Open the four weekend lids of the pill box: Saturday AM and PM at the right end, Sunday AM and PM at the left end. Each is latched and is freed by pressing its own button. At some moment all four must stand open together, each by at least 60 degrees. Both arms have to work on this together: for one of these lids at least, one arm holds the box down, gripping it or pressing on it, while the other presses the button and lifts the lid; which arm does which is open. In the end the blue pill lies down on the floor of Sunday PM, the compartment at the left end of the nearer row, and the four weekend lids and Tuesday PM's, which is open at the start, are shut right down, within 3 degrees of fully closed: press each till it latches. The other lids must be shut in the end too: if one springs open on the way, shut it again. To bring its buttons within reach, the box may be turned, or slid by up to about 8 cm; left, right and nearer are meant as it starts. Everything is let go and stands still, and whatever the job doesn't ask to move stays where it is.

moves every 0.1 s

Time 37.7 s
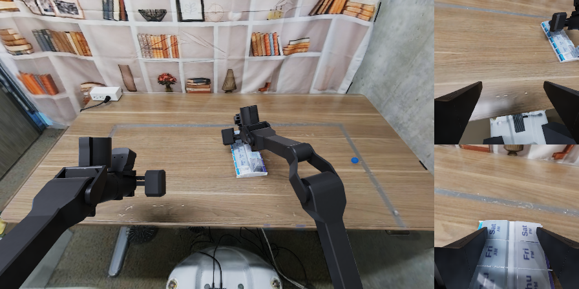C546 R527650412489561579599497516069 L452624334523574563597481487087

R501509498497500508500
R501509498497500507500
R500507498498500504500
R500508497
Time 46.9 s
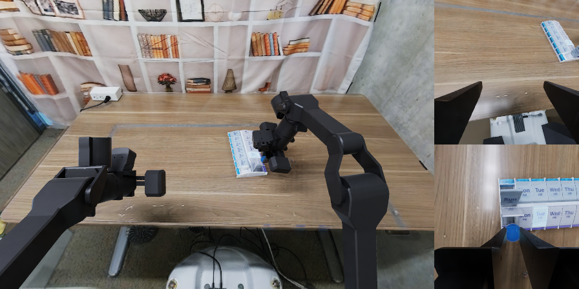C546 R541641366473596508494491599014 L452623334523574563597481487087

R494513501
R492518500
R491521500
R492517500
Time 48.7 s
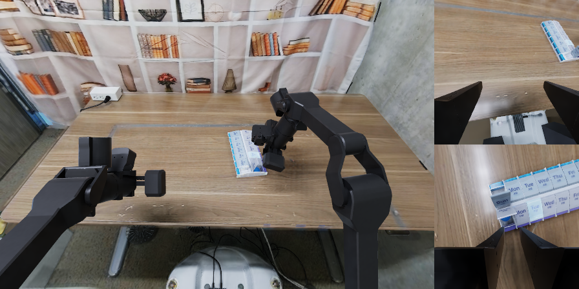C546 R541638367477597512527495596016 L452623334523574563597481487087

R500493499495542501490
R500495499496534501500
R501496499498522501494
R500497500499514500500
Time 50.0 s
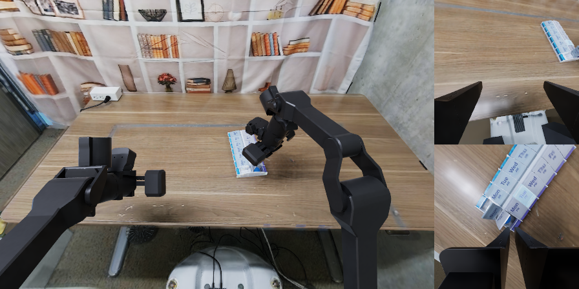C546 R539636367488598517580499561007 L452623334523574563597481487087

R484500497496532501500
R483500498496532501500
R487499498497525501500
R491499499498519500500
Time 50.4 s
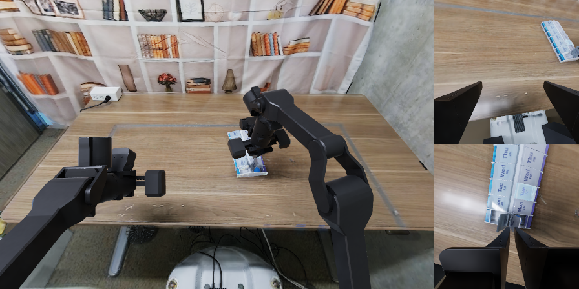C546 R533636366496599516597500525007 L452623334523574563597481487087

R495506499499510500500
R497512499499505500500
R499517499
R500518500
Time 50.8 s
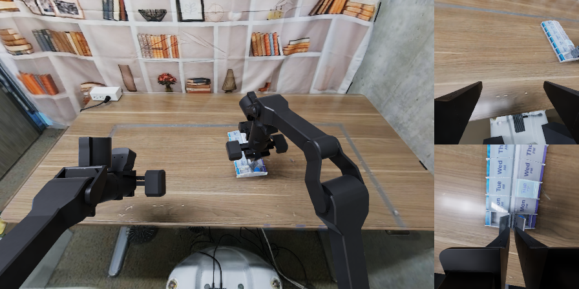C546 R532640365498599515598499519007 L452623334523574563597481487087

R501513500500500500514
R500508500500500500514
R500505500500500500524
R500506499500500500515
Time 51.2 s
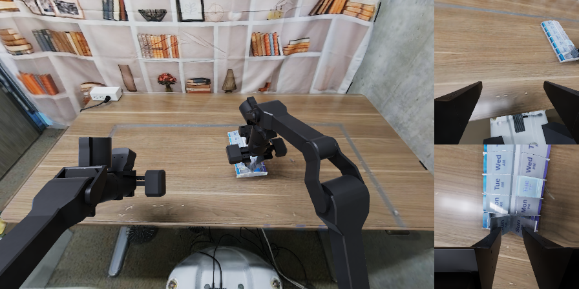C546 R532645365498599515598499518035 L452623334523574563597481487087

R500508499500500500525
R500509500500500500513
R500510500500500500521
R500511500500500500509
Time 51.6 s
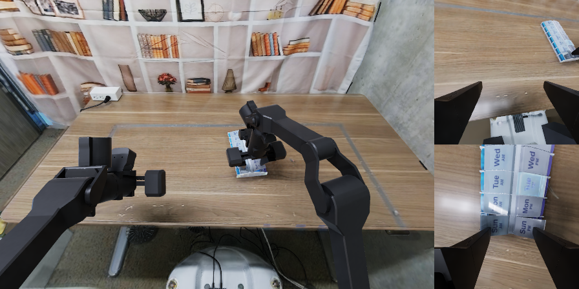C546 R532648365498599515598499518064 L452623334523574563597481487087

R500511499500500498511
R500511500500500497500
R500511499500500496500
R500513497500500496500
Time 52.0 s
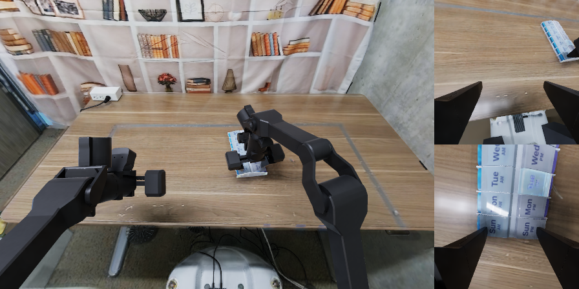C546 R532651365500599516598496519069 L452623334523574563597481487087

R501513497
R502512497
R501511497498500503500
R501510496497500507500
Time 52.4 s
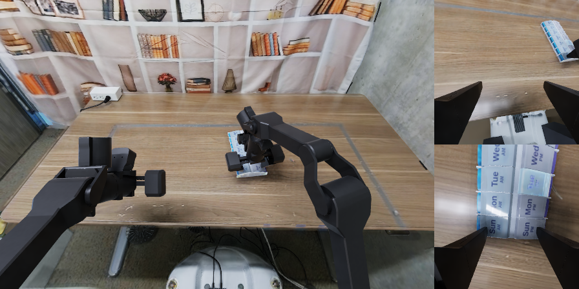C546 R532651365499598519598498518069 L452623334523574563597481487087

R502509497497500507500
R501508497497500506500
R500508497497500503500
R501509497
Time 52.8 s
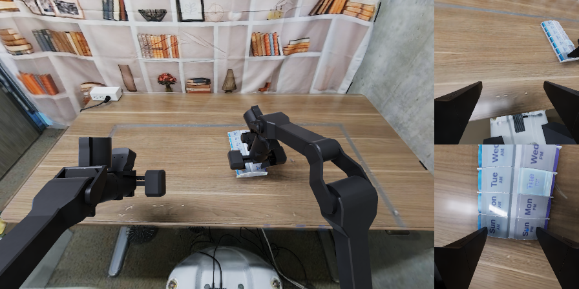C546 R533651365492598518598505518069 L452623334523574563597481487087

R500504498498500498500
R501500499498500497500
R500498500499500496500
R500495500499500495500
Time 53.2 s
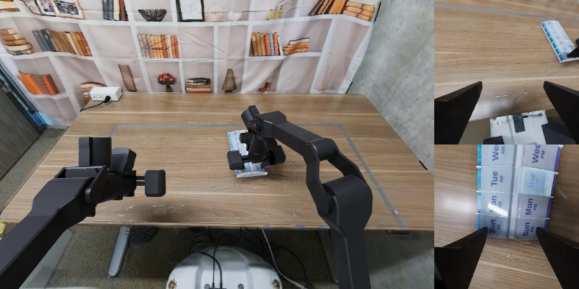C546 R533652365496599516598501518069 L452623334523574563597481487087

R500497500499500496500
R500498499
hold
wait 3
R500492500
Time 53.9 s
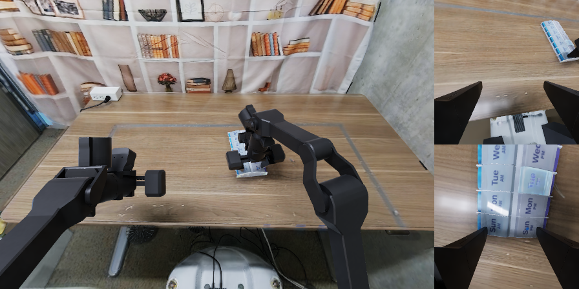C546 R532651365498599515598499519069 L452623334523574563597481487087

R500485500
R501472499502500501500
R503465497
R509467490506501503500
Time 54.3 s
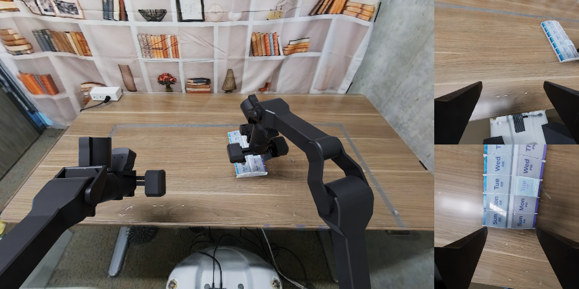C546 R533642365498599516598499518069 L452623334523574563597481487087

R515474483509501505500
R525481471514502508508
R531483463518502510508
R536482458521502511509
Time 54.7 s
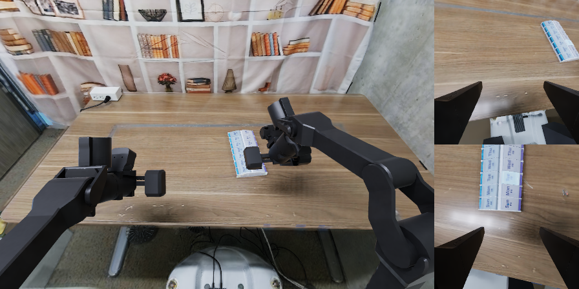C546 R544631352487592537599508515078 L452623334523574563597481487087

R537481456522502512500
R532484462518501510507
R527487468515501508500
R517490479510501505500
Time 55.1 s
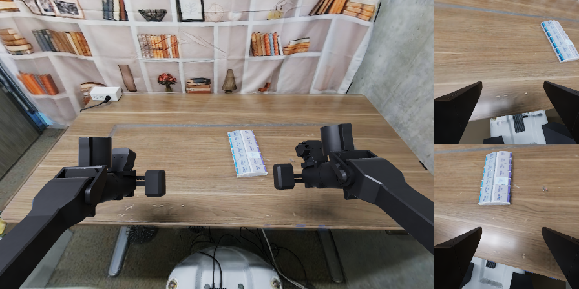C546 R556625338476578558597518516085 L452623334523574563597481487087

R510494487507500504500
R503497495503500502500
R501500498
hold
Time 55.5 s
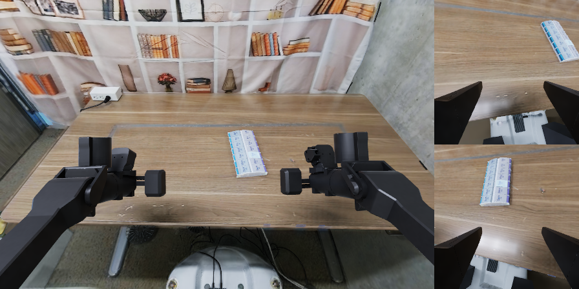C546 R558624336475575561597519516085 L452623334523574563597481487087

hold
hold
hold
hold
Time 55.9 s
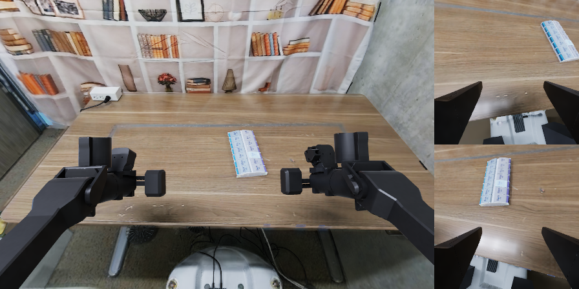C546 R558624336475575561597519516085 L452623334523574563597481487087

hold
hold
hold
hold
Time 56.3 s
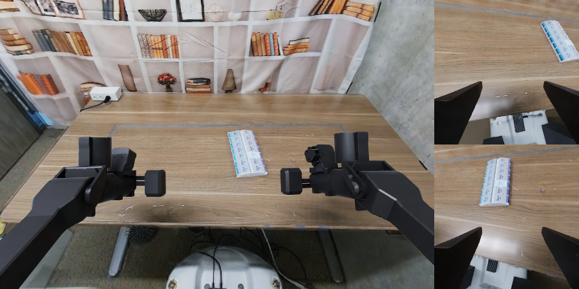C546 R558624336475575561597519516085 L452623334523574563597481487087

hold
hold
hold
hold
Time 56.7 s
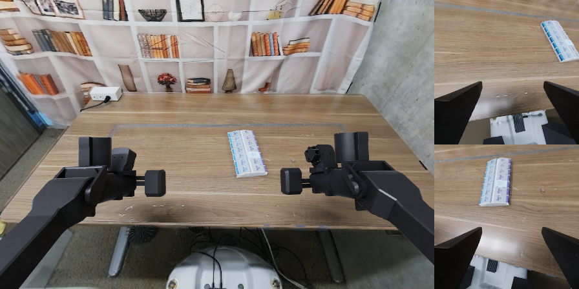C546 R558624336475575561597519516085 L452623334523574563597481487087

done
